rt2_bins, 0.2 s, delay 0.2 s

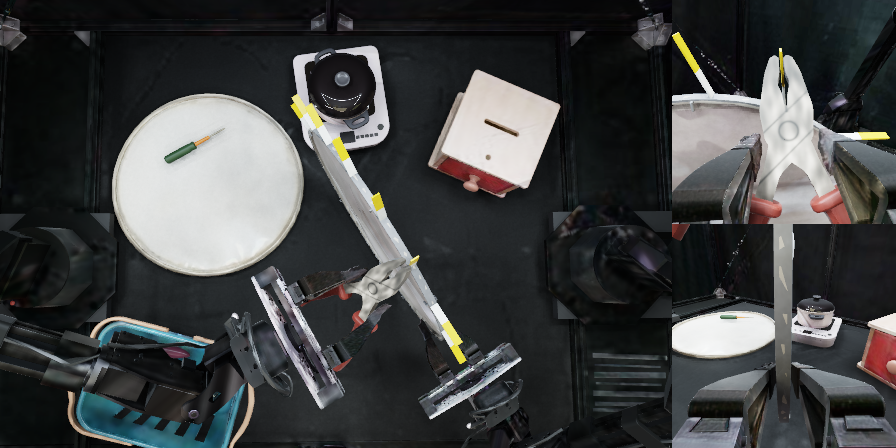R -84 -139 149, 84 52 -15, 53 -85 2, 10. L -32 -33 342, 50 -87 2, -86 -49 14, 35. Camera -2 8 857, 9 -2 -100, -1 -100 1

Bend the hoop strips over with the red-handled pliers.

0 128 128 128 128 128 128 255 130 125 129 128 128 128 255
